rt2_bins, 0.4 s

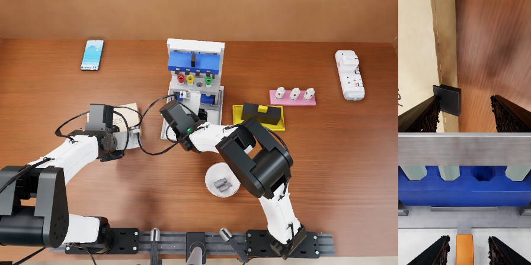R 420 7 43, 78 -9 -62, -11 -99 1, 29. L 295 259 40, 36 8 -93, -91 -21 -37, 41. Camera -44 -21 886, 41 1 -91, 1 -100 0

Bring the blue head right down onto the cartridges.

0 115 131 172 132 125 128 153 120 124 178 97 108 171 140
